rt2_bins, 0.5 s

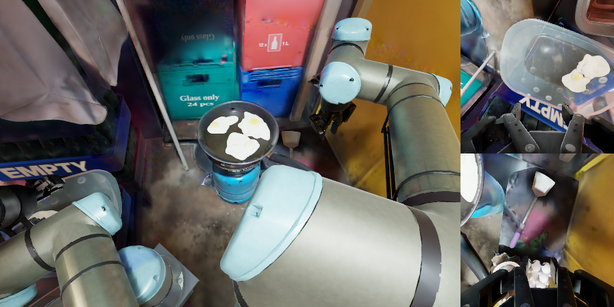R 624 65 398, 0 -17 -98, 87 -48 8, 39. L -21 509 441, 25 49 -84, -97 18 -18, 69. Camera 71 3 1005, 42 34 -84, 63 -78 0

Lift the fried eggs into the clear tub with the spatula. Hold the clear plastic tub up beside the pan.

0 137 139 119 131 129 109 142 109 140 121 123 122 128 52
